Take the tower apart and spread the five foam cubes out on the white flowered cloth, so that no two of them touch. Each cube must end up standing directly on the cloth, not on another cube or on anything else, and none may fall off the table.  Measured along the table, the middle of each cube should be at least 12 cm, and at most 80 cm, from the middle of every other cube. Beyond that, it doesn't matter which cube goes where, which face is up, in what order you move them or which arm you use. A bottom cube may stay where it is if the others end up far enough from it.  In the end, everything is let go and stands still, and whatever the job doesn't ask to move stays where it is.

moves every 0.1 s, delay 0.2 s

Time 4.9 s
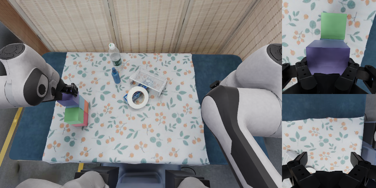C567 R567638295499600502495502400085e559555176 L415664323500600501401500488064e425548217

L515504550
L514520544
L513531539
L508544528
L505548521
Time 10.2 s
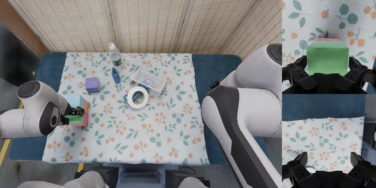C567 R567638295499600502495502400085e559555176 L413688302500600500400500491085e425548217

L499499501500500500460
L501500500500500500460
L501500500500500500460
L501493497500500500460
L501486494
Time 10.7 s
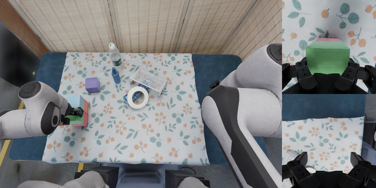C567 R567638295499600502495502400085e559555176 L413690302500600500400500491065e425548218

L501480490
L500479489
L501489493
L501496498
L500502500
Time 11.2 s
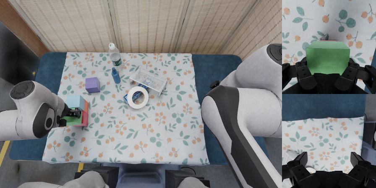C567 R567638295499600502495502400085e559555176 L413682299501600500400501491065e424549208

hold
hold
hold
L513500501
L526500501
L544502501
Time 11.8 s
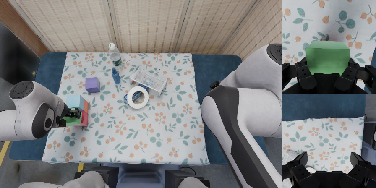C567 R567638295499600502495502400085e559555176 L413682299500600500400500491065e424549206

L550503501
L550509501
L548515502
L539529502
L533537502
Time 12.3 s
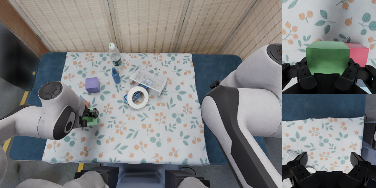C567 R567638295499600502495502400085e559555176 L434684299500600500400500491065e425548208

L518540501
L510536502
L502526502
L501519502
L501510501
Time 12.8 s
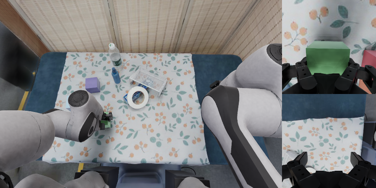C567 R567638295499600502495502400085e559555176 L447703299500600500400500491065e436548234

L500505501
L500502501500500500521
L501501501500500500521
L501501501500500500521
L501500501500500500514
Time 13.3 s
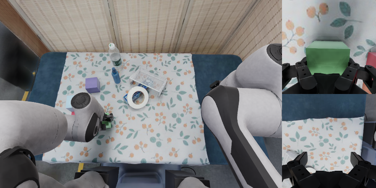C567 R567638295499600502495502400085e559555176 L447707299500600500400500491068e440550241

L500500501500500500506
hold
hold
L500485500
L500470500
L499451500
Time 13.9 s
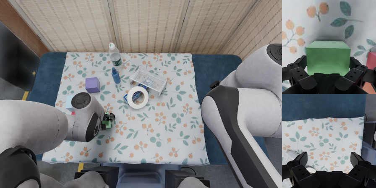C567 R567638295499600502495502400085e559555176 L447707299500600500400500491085e440550241

L496445499
L490446503
L484448507
L470460515
L461470520
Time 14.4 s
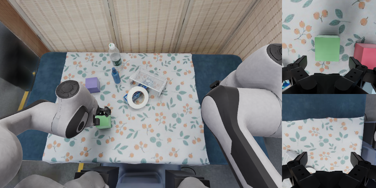C567 R567638295499600502495502400085e559555176 L445682301500600501400500491085e425548212

L453489525
L452498526
L456505525
L462505523
L472503518
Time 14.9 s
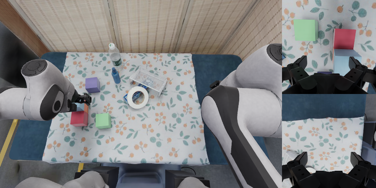C567 R567638295499600502495502400085e559555176 L423672313500600500400500491085e423548211

L478502514
L490500507
L498500502
L503500499
hold
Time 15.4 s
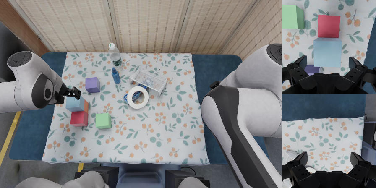C567 R567638295499600502495502400085e559555176 L411673320500600500400500491085e425548221

hold
hold
L500513500501501499500
L499526500
L499535501
L500532502
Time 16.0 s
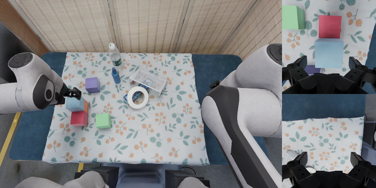C567 R567638295499600502495502400085e559555176 L412676320501600500400501492085e425548223

L501516503
L499511501
L499510501
L500510500501500500460
L500506501501500500460
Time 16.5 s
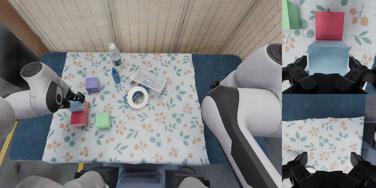C567 R567638295499600502495502400085e559555176 L412687320501600501400501492085e429548233

L500500501500500500460
L499500500500500500460
L500500500500500500460
L500500500500500500460
L500493500500500500460
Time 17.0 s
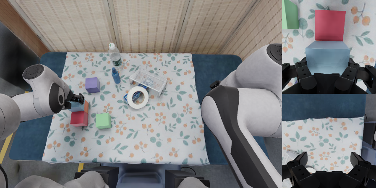C567 R567638295499600502495502400085e559555176 L412690320501600501400501491064e430549235

L500486500
L499480500
L498479499
L499489500
L500497500
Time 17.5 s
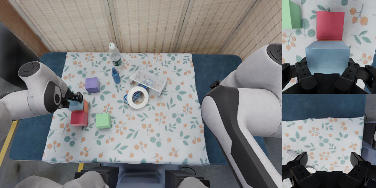C567 R567638295499600502495502400085e559555176 L412684320501600502400501491065e428548231

hold
hold
hold
hold
hold
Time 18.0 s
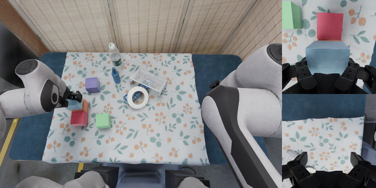C567 R567638295499600502495502400085e559555176 L412682320501600501400501491065e427548229

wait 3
L494490507499500501490
L488480515
L475486530
L467501539
L465522542
L471527542
L475533536
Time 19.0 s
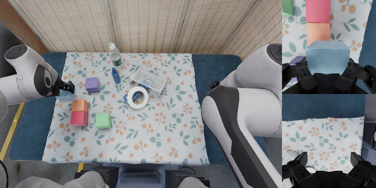C567 R567638295499600502495502400085e559555176 L400679333500600501400500491065e430550240

L474537532
L483540522
L491539515e484523530
L497529507e480513515
L496521502
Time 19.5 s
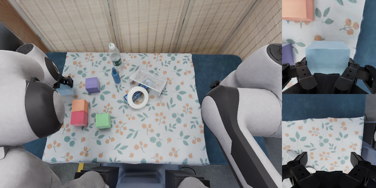C567 R567638295499600502495502400085e559555176 L389699348500600500400500491065e436564269

L498509501
L503505502
L501501502500501500521e488499497
L499501500499500500521e484499496
L499501499499500500521
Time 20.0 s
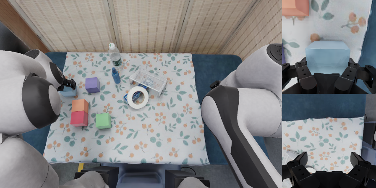C567 R567638295499600502495502400085e559555176 L389707350500600500400500492065e431568273

L500500500500500500514
L502499501500500500505
hold
hold
hold
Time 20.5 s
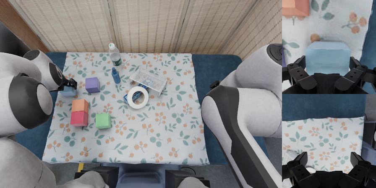C567 R567638295499600502495502400085e559555176 L389708350501600500400501491085e427568273

hold
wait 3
L500484500
L500470500501500501500
L505454492
L509452482e499471457
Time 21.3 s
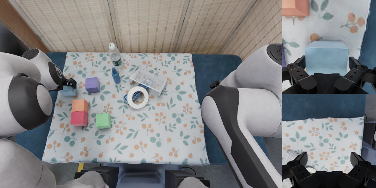C567 R567638295499600502495502400085e559555176 L388707350500600500400500491085e427567272

L517469466499501500500e499473454
L522485455
L528502448
L529504451502501501500
L526504452
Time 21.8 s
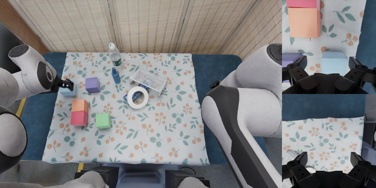C567 R567638295499600502495502400085e559555176 L394688338500600499400500492085e428554252

L525505451501501500500
L523505455
L521503461501501500500
L516501470
L513500477
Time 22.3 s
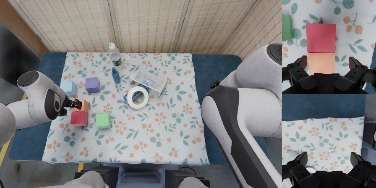C567 R567638295499600502495502400085e559555176 L409691310500600500400500494085e431548231

L506500489
L502500497
hold
hold
hold
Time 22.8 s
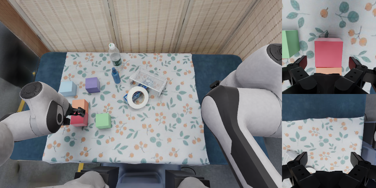C567 R567638295499600502495502400085e559555176 L413691303500600500400500494085e432547224

L499513501
L499526501
L499536501
L500533501
L500517502
L500510501
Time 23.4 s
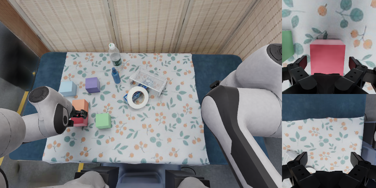C567 R567638295499600502495502400085e559555176 L413702302499600500400499494085e431549235

L500509501
L501509500500501500460
L501505501500501500460
L501499502500500500460
L500499500500500500460
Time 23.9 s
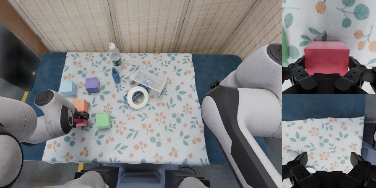C567 R567638295499600502495502400085e559555176 L413708303499600500400499495077e431551245

L500499499500500500460
L500499499500500500460
L500492496500500500460
L501486493
L501479490
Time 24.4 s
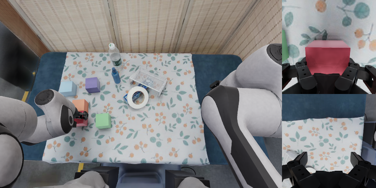C567 R567638295499600502495502400085e559555176 L413707303499600500400499495064e431551244

L502479489
L501488493
L500496496
hold
hold
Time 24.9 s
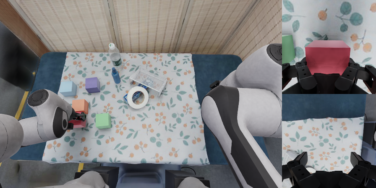C567 R567638295499600502495502400085e559555176 L413700299499600500400499495064e431548231

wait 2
L491500492500498499490
L483500484500496499490
L474500473500494499490
L472500470501493499490
L475506474501494500490
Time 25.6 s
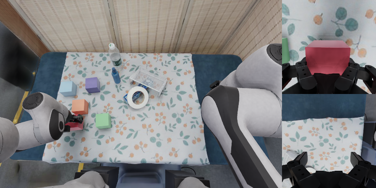C567 R567638295499600502495502400085e559555176 L409700296500600500400500492064e430548231

L479510479500496500490
L490515490
L496516498
L501512503
L502507502
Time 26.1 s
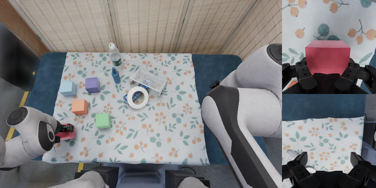C567 R567638295499600502495502400085e559555176 L398705284501600500402501482064e426548230

L499501501501500500521
L499500500501500500521
L500501499500500500521
L501501499500500500514
L500500500500500500506
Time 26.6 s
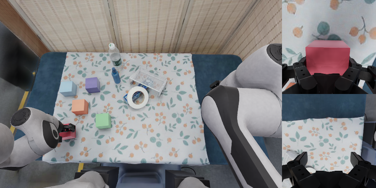C567 R567638295499600502495502400085e559555176 L398707285500600501402501482075e426549236

hold
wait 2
L501488500
L501476499
L500459498
L499453497
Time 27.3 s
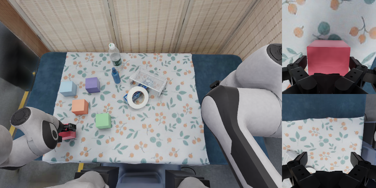C567 R567638295499600502495502400085e559555176 L398705286500600501402500483085e427549231

L501452499
L502453499
L501458499
L500463499e507513459
L501473499e501510472
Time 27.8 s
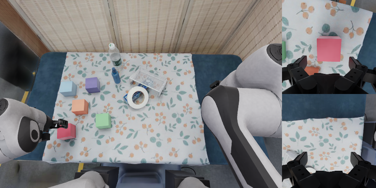C567 R567638295499600502495502400085e559555176 L398681285500600501402501482085e434549199

L501478499
L501489499
L501496500
L502501500
hold
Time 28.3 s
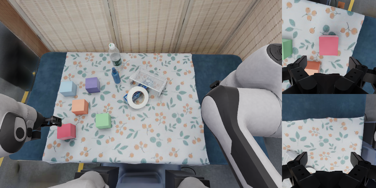C567 R567638295499600502495502400085e559555176 L398669285500600501402500482085e437554186

hold
hold
hold
hold
hold
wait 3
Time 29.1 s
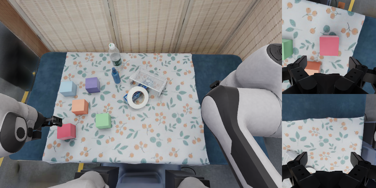C567 R567638295499600502495502400085e559555176 L398670285500600501402501482085e437554186

hold
hold
hold
hold
hold
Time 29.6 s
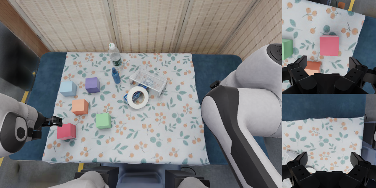C567 R567638295499600502495502400085e559555176 L398670285501600501402501482085e437554186

done
